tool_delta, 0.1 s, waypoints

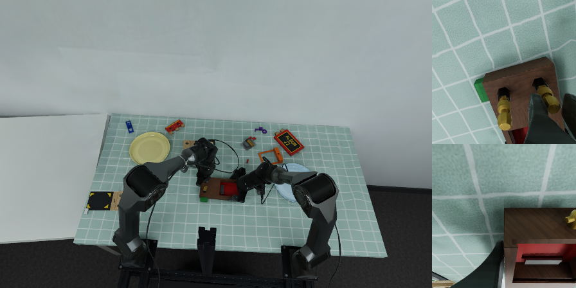R 95 1005 398, -50 87 4, -9 -1 -100, 86. L -15 948 429, 0 100 -1, 40 1 92, 25. Camera 1025, 2 85 53, 100 -3 0

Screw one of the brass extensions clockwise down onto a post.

R500500500500500499494 L502499502499500500501
